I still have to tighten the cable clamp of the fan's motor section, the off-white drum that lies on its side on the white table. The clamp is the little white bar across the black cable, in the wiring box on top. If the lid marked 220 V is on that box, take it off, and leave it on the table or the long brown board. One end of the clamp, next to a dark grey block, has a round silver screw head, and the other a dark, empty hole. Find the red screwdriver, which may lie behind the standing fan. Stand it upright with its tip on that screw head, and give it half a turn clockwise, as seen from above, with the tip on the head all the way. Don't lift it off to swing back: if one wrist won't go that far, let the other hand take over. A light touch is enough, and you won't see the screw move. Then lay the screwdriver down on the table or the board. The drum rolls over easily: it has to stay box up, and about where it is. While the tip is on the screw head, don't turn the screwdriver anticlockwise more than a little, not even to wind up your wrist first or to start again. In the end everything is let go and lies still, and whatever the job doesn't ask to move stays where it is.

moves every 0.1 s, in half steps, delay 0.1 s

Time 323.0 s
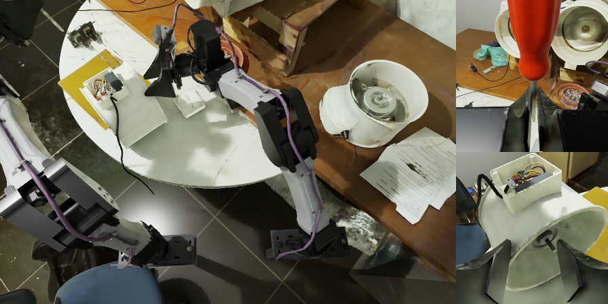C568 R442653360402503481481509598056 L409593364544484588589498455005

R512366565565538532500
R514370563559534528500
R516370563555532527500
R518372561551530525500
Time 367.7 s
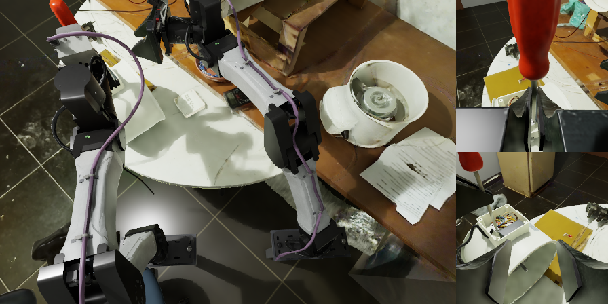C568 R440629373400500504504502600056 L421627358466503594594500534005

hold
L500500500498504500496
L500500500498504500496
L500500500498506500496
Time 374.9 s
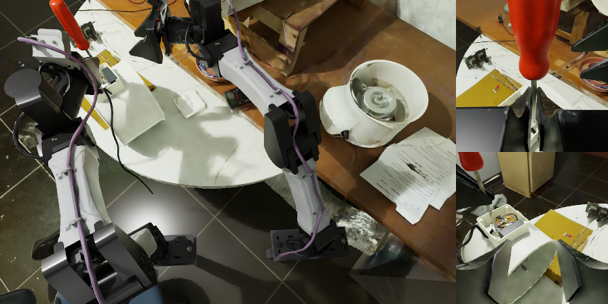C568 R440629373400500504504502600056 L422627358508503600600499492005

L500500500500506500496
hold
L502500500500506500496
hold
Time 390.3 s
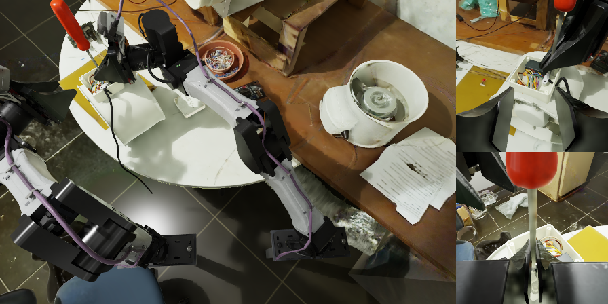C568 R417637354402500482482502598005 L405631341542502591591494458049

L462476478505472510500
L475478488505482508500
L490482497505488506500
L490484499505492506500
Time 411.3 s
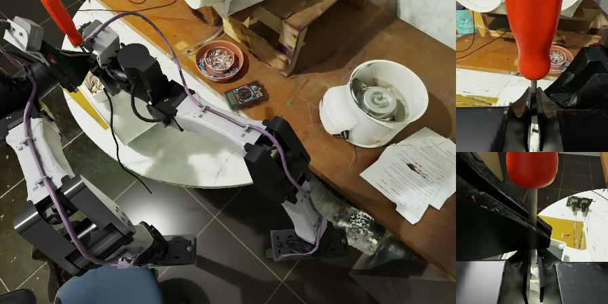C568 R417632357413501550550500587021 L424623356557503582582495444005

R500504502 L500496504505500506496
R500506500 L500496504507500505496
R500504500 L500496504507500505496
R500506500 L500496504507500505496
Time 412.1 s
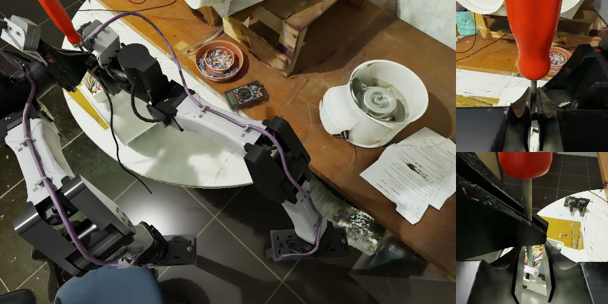C568 R418632357414502551551500586022 L424621356557502582582497444005

R546504475498496500500 L498506502
R550486479500494504500 L498508502
R549472489503486508500 L496508502
R552474501503480506500 L498508502
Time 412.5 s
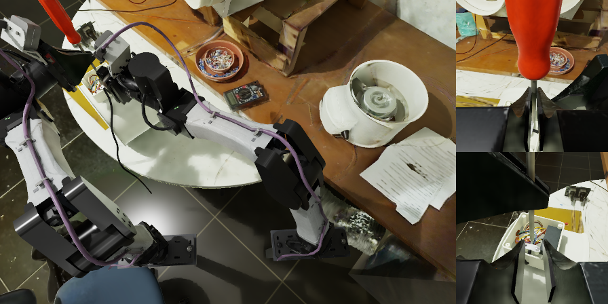C568 R425634352413504550550500587022 L424621356557502582582498443005

R554482513501472506500 L498506500
R550490515500466502500 L498504500
R541496512498460502500
R533496507498456500500
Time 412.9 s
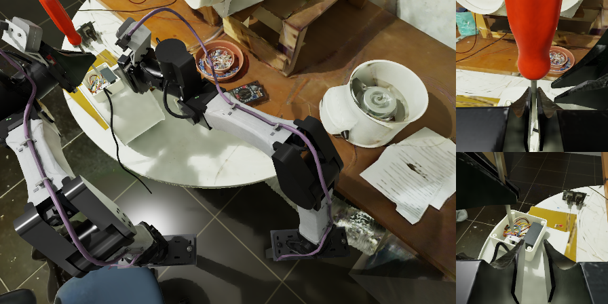C568 R435631358409502542542500591022 L424622356556502583583499444005

R523494508498456500500 L498500502500484498496
R513492513498458500500 L496498504500466498496
R502496522496460500500 L494494505500452498496
R495524531491462495500 L493484509502446500496
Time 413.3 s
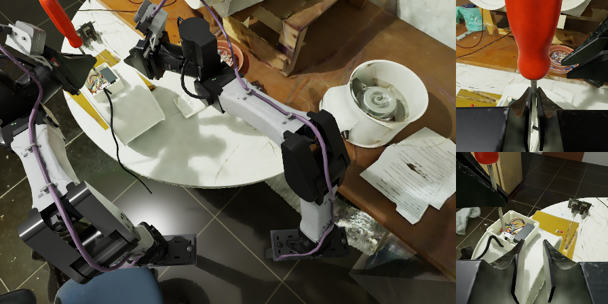C568 R440622361404495528528496596022 L424623356546503589589499454005

R492558539485464489500 L485484510500442498496
R492574543480466484500 L477494512497438494496
R496570543478466484500 L473504511495436490496
R498562540481466486500 L471508511495434490496
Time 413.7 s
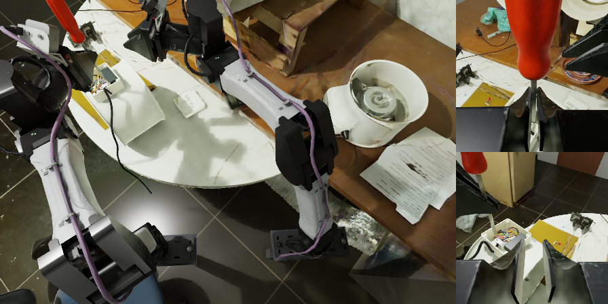C568 R440621368401494515515494599022 L425620356522501598597503478005

R499562526481474486500 L469508507497434490496
R497568510479480486500 L466504505497432492496
R496574500477486486500 L466500503499432492496
R492570501479490488500 L464498502499430492496
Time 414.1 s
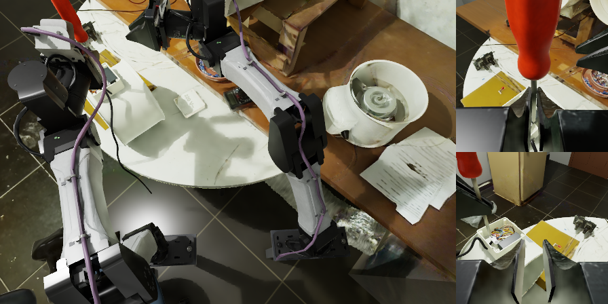C568 R441620371400495507507493599022 L425621358494503600600502506005

R493568507479492488500 L464496498501430494496
R493568509479494488500 L461496496501428494496
R495562509481494490500 L461492492504428496496
R499546506485496491500 L461488492506428495496
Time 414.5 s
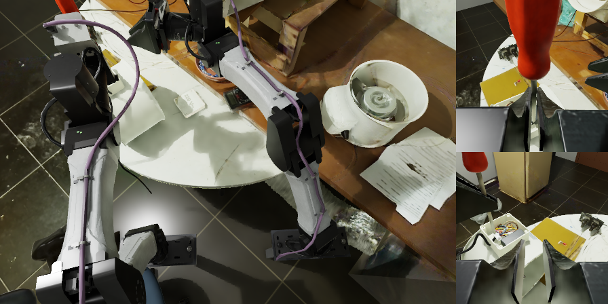C568 R440626371400499504504498600022 L424621358466505594594503534005

R502520504492498497500 L461486496506428495496
R504498502 L462482500508428495496
R502486502 L466470499512430497496
R502488500 L470462497516430496496
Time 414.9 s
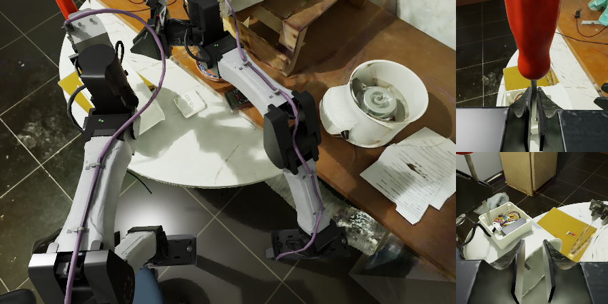C568 R440630372400501503503504600022 L422624358439507579580507560005

R500488500 L473460495516430498496
R500492500 L478462496518430498496
R500492500 L480468496518432498496
R500492500 L481472494518432498496
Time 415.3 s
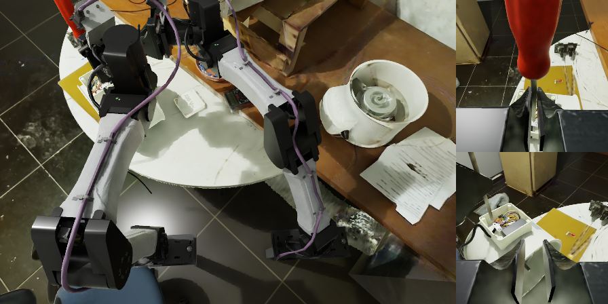C568 R440630372400501503503504600022 L420621357418504557557509581005

R500492500 L487486495516454496496
R500494500 L492496497516474496496
R500494500 L496508498514490497496
R500494500 L501514506512500497496
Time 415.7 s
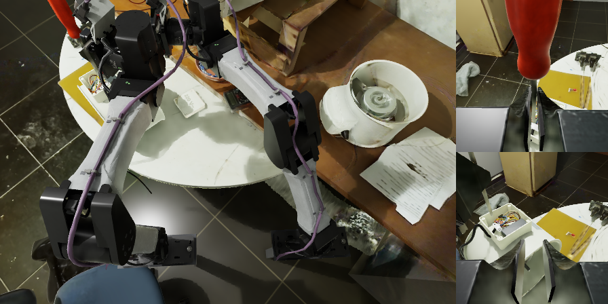C568 R440630372400501503503503600022 L418620356409502542542506590005

R500494500 L501524508508504497496
R500496500 L501522510508506497496
L503514510510508497496
L505508512512510497496
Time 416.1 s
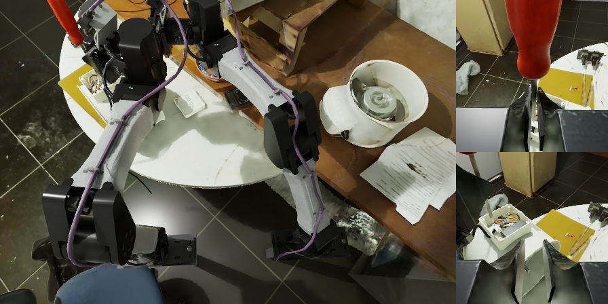C568 R440629372400500503503503600022 L418625356410503543543507590005

L505504512512510497496
L505500512512510497496
L505498512510510497496
L505496512510508497496
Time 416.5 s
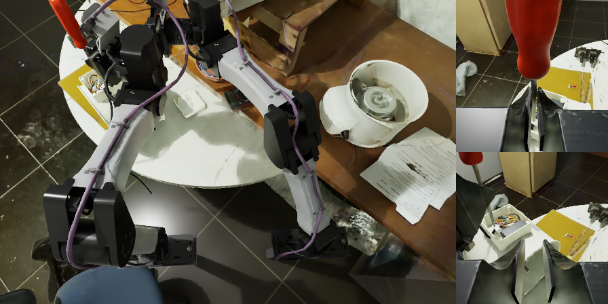C568 R440629372400500503503502600022 L418627356411503545545506589005

L503494512510508497496
L503494510510506497496
L503494510510506497496
L501494508508504497496
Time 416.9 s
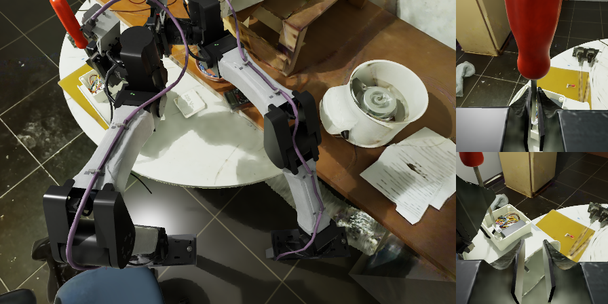C568 R440629372400500503503502600022 L419627356411502546546506588005

L501494508508504497496
L501496506506502497496
L498496502
hold
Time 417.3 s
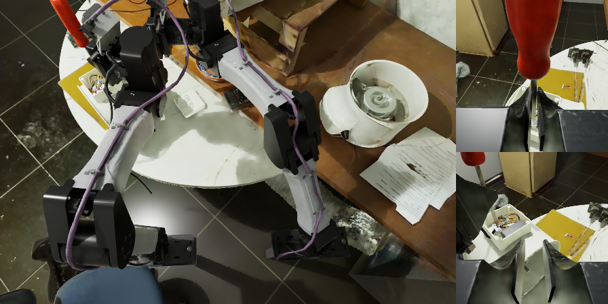C568 R440629372400500503503502600022 L419626357412502548548503588005

hold
hold
hold
hold
R500500500500500500523 L500500498
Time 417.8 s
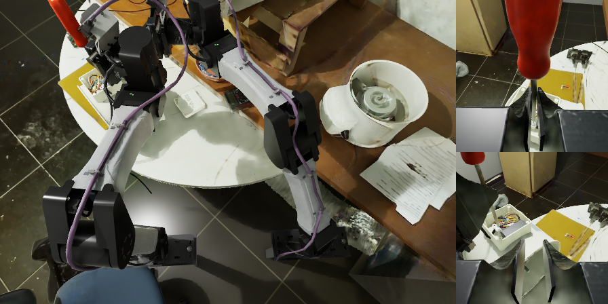C568 R440629372400500503503502600022 L419626357412502548548502588005

R500500500500500500523 L500504496
R500500500500500500515 L500506496
L500508498
L500512498
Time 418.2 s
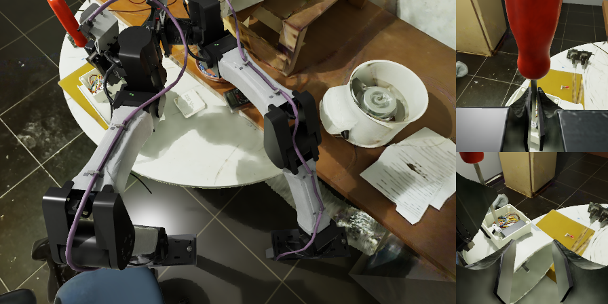C568 R440629372400500503503502600045 L419626357412502548548501588005

L500516498
L500516498
L500516498
L500514498
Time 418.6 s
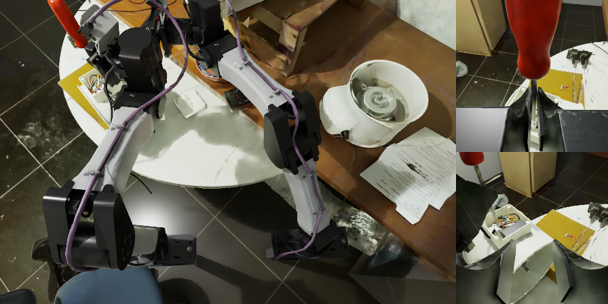C568 R440629372400500503503502600045 L419626357412502548548501588005

L500514498
L500512500
L500510500
L500510500
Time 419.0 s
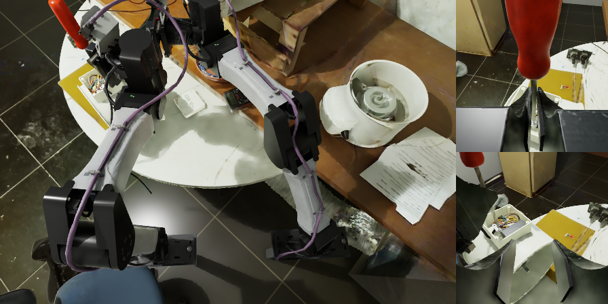C568 R440629372400500503503502600045 L419627357412502548548501588005

L500510500
L500510500
L500508500
L500506500
L500504500
